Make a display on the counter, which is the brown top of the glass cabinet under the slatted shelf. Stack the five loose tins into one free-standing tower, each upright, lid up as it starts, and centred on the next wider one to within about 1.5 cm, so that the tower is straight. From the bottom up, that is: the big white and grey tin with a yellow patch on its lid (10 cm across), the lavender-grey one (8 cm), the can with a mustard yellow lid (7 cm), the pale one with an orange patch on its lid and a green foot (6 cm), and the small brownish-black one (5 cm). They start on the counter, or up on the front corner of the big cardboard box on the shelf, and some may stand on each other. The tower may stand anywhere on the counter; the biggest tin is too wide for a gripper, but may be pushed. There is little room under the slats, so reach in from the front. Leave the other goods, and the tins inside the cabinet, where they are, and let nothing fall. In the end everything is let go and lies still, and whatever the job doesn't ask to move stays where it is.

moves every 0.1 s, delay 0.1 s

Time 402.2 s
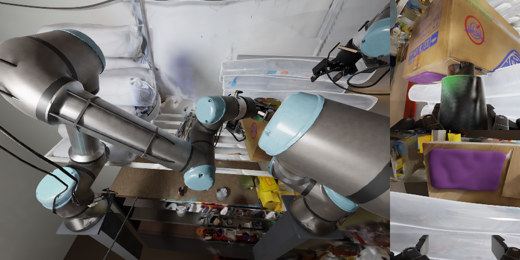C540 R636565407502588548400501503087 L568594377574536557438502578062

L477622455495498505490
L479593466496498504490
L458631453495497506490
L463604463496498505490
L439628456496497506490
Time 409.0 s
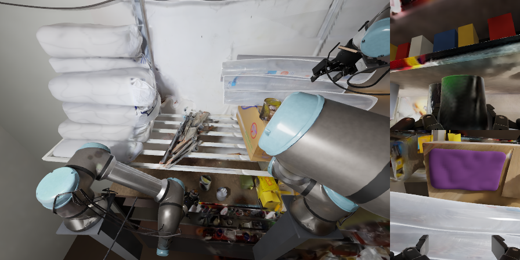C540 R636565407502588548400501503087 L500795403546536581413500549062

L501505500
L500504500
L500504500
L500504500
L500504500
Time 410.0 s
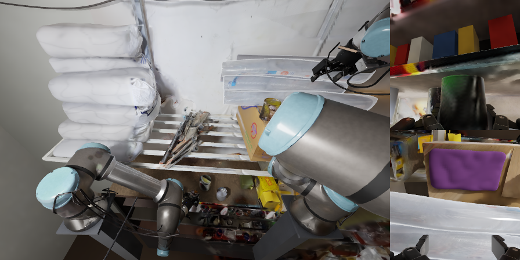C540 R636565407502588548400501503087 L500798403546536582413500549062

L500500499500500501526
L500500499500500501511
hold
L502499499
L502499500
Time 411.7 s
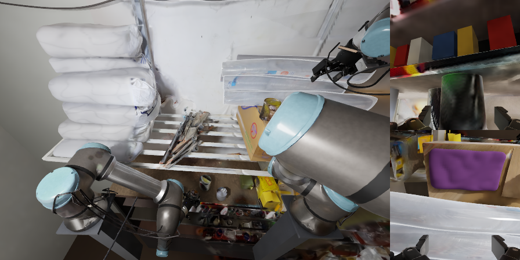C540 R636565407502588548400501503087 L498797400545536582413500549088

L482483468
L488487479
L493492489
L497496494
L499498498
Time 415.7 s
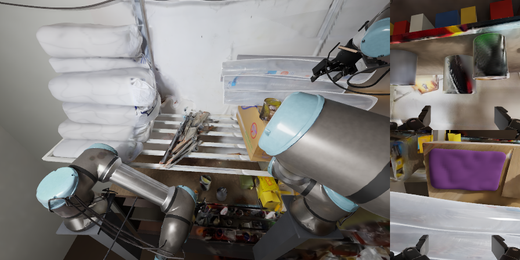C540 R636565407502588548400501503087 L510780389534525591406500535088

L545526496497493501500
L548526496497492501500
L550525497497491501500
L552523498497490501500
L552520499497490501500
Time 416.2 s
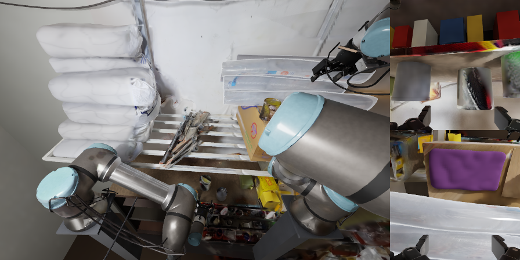C540 R636565407502588548400501503087 L524788388527528592404500528088

L551517500497489500500
L549513501497489500500
L547509502498489500500
L544504503499489500500
L540500503499489501500
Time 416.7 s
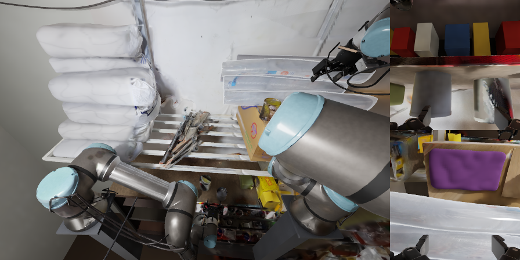C540 R636565407502588548400501503087 L539793388516531594401501517088

L536497504500490501500
L532494504500490501500
L528492504500491500500
L524491504500492500500
L520490504500493500500
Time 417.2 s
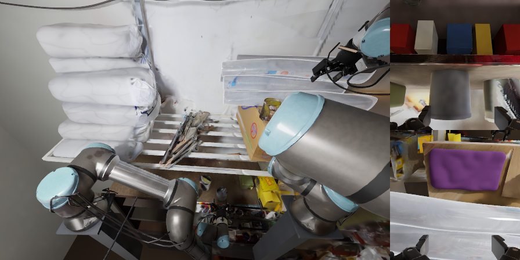C540 R636565407502588548400501503087 L549792389507531595400500507088

L516491504501495500500
L511493503501496500500
L507495502
L504496502
L502497501
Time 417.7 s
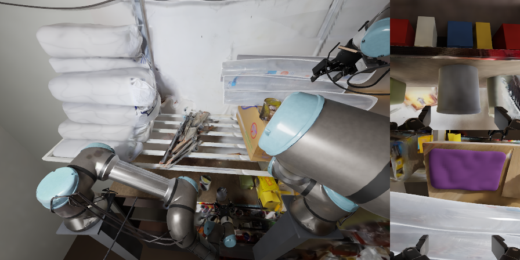C540 R636565407502588548400501503087 L553790389502531595400500502088

L501498501
L501498501
hold
hold
hold
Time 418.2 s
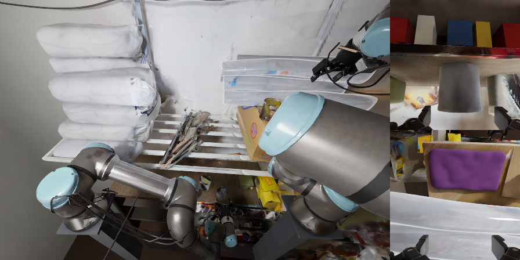C540 R636565407502588548400501503087 L553789390502531595400500502088

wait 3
L500504505
L500506511
L500509516
L498512520
L498513522
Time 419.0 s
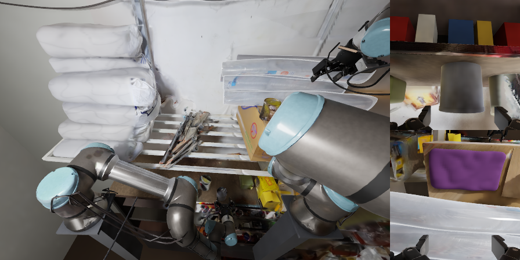C540 R636565407502588548400501503087 L554790392502531595400500502088

L499512522
L499512521
L499511520
L498509516
L498507515
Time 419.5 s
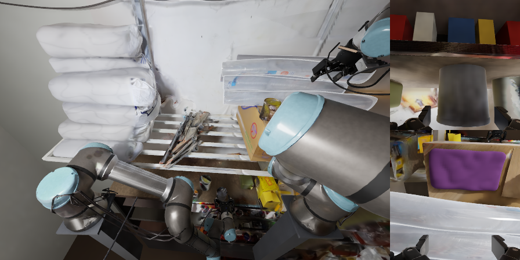C540 R636565407502588548400501503087 L554793398502531595400500502088

L498505514
L498504514
L498503514
L498503513
L498503512
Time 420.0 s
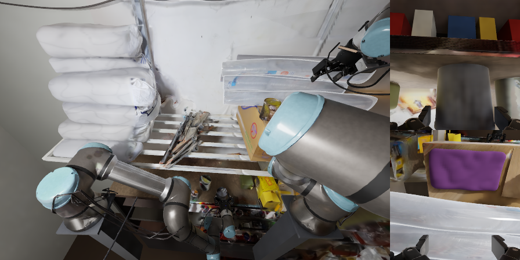C540 R636565407502588548400501503087 L554794402502531595400500502088

L498502511
L498502509
L498502506500500500460
L498502504500500500460
L498502502500500500460
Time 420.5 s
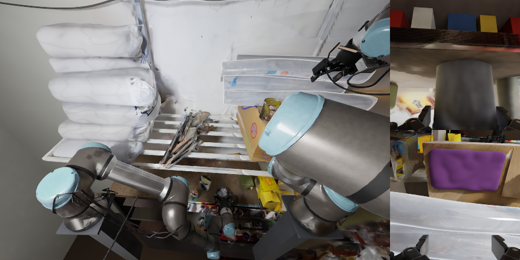C540 R636565407502588548400501503087 L554794405502531595400500502088

L498503501
L498503501500500500460
L498503501500500500460
L498503500499500500460
L498502500
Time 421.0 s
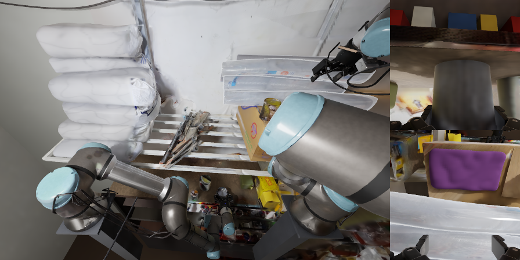C540 R636565407502588548400501503087 L554794405502530595400501502083

L498502500
L498502500
L498502500
L498496500
L498490500
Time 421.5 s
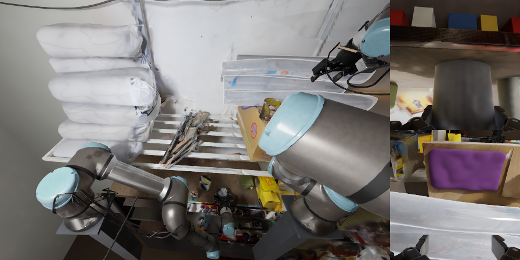C540 R636565407502588548400501503087 L554794405502531595400501502082

L499484500
L501484499
L503485499
L503490499
L503493499
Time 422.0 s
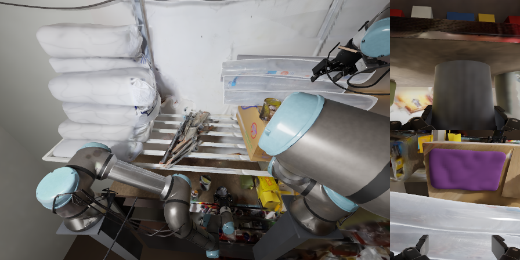C540 R636565407502588548400501503087 L553791406502531595400500502082

L503495499
L503496499
L503497499
L502498499
L502499500
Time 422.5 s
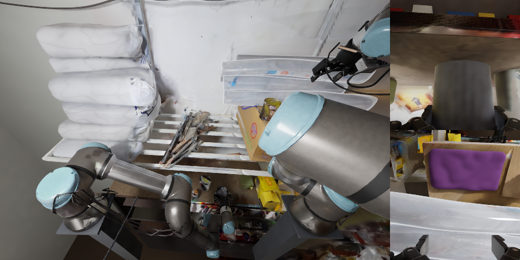C540 R636565407502588548400501503087 L553790405502531595400500502082

hold
hold
hold
hold
L498501500
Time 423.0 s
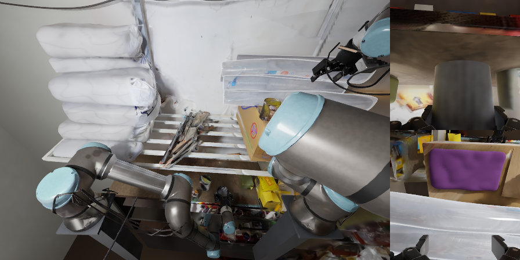C540 R636565407502588548400501503087 L554790405502531595400501502082

L497502500
L497502500
L497499502
L495490505500497501490
L492477511500495500490
L488461518500492500490
L481446523499489499490
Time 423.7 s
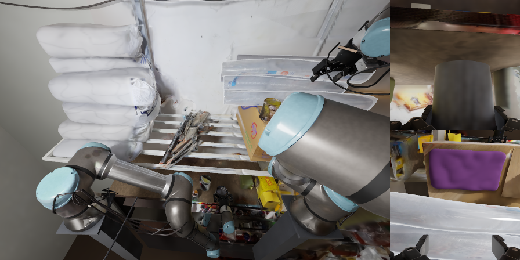C540 R636565407502588548400501503087 L552786407499531595400500499082

L472437526499488499490
L465432526499487499490
L463435524500488499490
L468446519500490500490
L478462513500493500490
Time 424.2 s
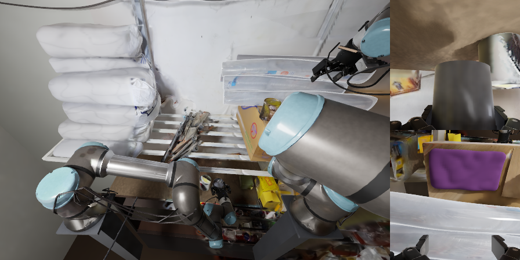C540 R636565407502588548400501503087 L543770414488531594401500488082

L487476508500496500490
L494486504
L498492502
L500495501
L501496501
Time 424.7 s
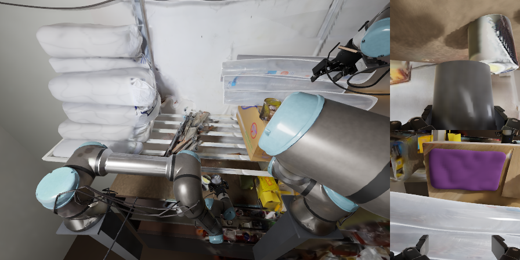C540 R636565407502588548400501503087 L539765416485531594401499485082

L502497501
L502498501
hold
hold
hold
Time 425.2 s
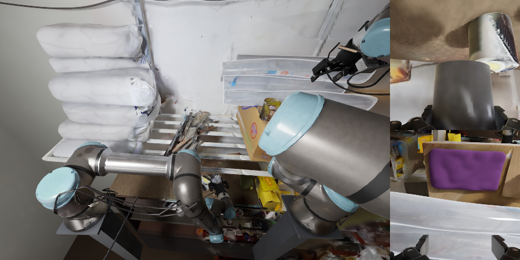C540 R636565407502588548400501503087 L540764416485532594401500484082

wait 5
L478504515500497500490
L438508543501491500490
L417509556501489500490
L426507550501490500490
L447504535501493500490
L470501520500496500490
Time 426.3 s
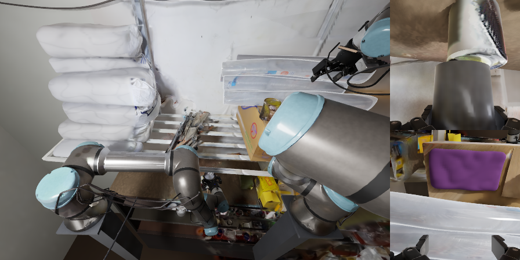C540 R636565407502588548400501503087 L523766428477531592403500476082

L486499510
L494499505
L498499502
hold
hold
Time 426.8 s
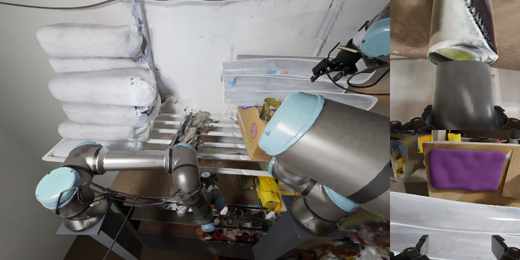C540 R636565407502588548400501503087 L519766431476531592403500475082

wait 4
L501501499
L501502499
L501503499
L500504499
L498505499
L497506499
L497506499
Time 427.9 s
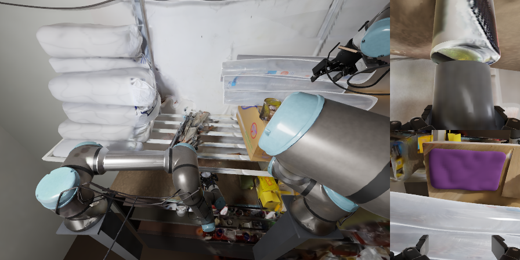C540 R636565407502588548400501503087 L520766430476531592403500475082

L497507499
L498507499
L498507499
L498507499
L497506499
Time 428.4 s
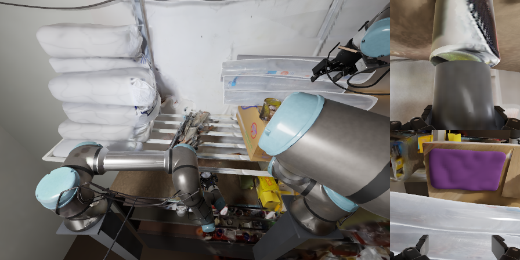C540 R636565407502588548400501503087 L520768430476531592403500475082

L497505499500500501514
L497504499500500501506
L497503499500500501506
L498503499500500500506
L498503500500500500506
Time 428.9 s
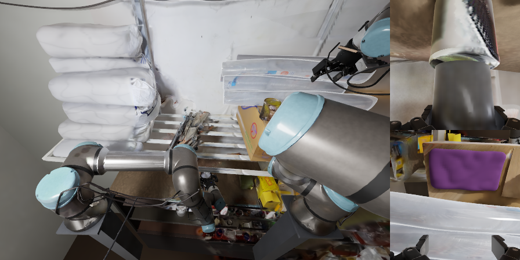C540 R636565407502588548400501503087 L520768430476531592403500475088

L498502500
L498502500
hold
hold
hold
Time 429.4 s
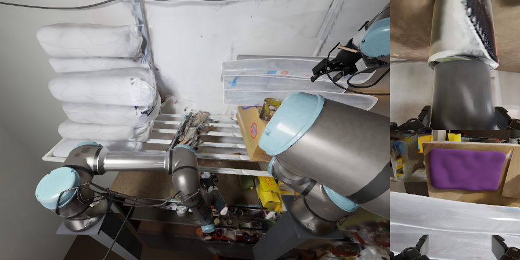C540 R636565407502588548400501503087 L519769429476531592403500475088

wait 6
L503497490
L508491469
L510483448
L511479443
L508482453
L505487469
L503492482
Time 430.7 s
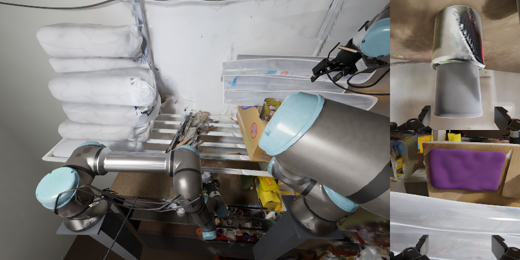C540 R636565407502588548400501503087 L521765416476531592403500475088

L502496491
L502497496
L502498498
L502498499
hold
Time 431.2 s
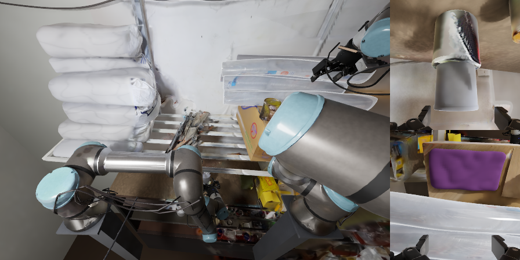C540 R636565407502588548400501503087 L521764414476531592403500475088

hold
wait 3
L501498499
L504491494497500501500
L509479486493501502500
L515464475488503503500
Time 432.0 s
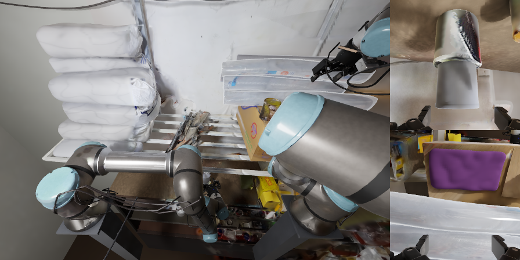C540 R636565407502588548400501503087 L522762414476532592403499475088

L520449463483505504500
L523435452478508505500
L523423441474512506500
L521413431471517506500
L517405422468522506500
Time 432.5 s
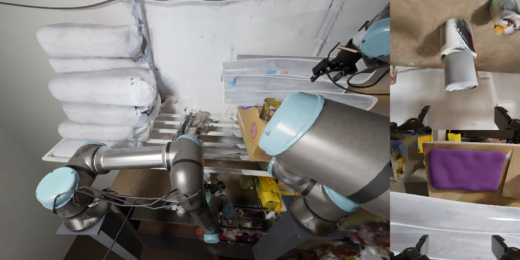C540 R636565407502588548400501503087 L529742398481552583402489485088

L512400415467526505500
L507422433474522503500
L501421430474525502500
L494420428474529502500
L488415422474534501500
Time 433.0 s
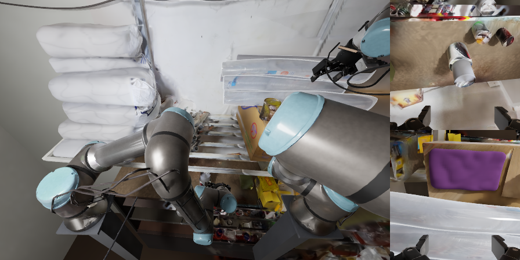C540 R636565407502588548400501503087 L531716376498574567402485514088

L481412419474538500500
L476415421476539498500
L472422427479538497500
L472433436482534496500
L474446448486529496500
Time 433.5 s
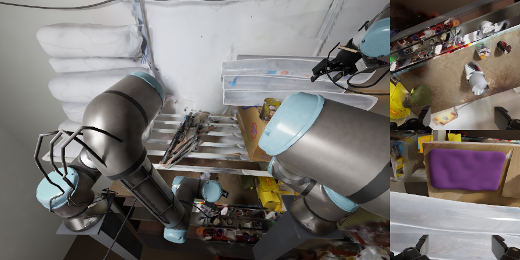C540 R636565407502588548400501503087 L525692354521588543415494553088

L479461462490522497500
L485475475494514498500
L491486486497508499500
L495493492498504500500
L498497496
